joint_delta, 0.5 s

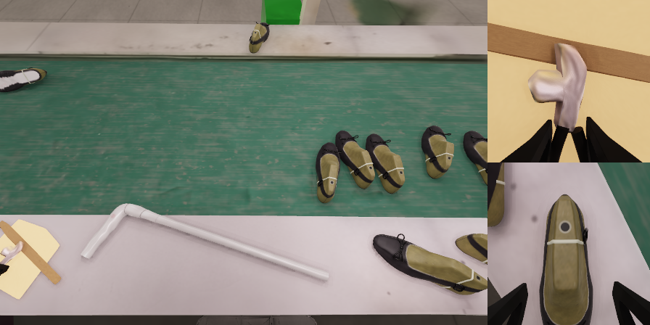R joints -51 -110 86 105 -33 -9 49, 305 -613 118, 15 26 -95, 87 -50 0, 73. L joints 10 108 -70 -97 74 5 19, 276 680 17, 31 -12 -94, -38 -92 -1, 29. Torso joints -336. Base. Head 0 57. Camera 161 62 679, 55 -1 -84, 0 -100 1

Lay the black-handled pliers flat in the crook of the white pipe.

R492481474513497488529501 L500509496490500504505471 B500500500
